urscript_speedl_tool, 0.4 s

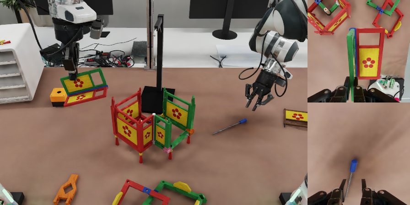R 450 730 973, -37 88 -29, 66 3 -75, 26. L -240 408 697, -4 100 -8, 8 -7 -99, 7. Camera 817, 0 59 81, 100 -1 0

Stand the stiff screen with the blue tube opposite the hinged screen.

speedl(in_tool([-0.064, -0.014, -0.030, -0.29, 0.08, -0.62]), a=5) # right
rq_move(178) # right
speedl(in_tool([-0.020, -0.098, 0.040, -0.15, 0.35, 0.56]), a=5) # left
rq_move(254) # left
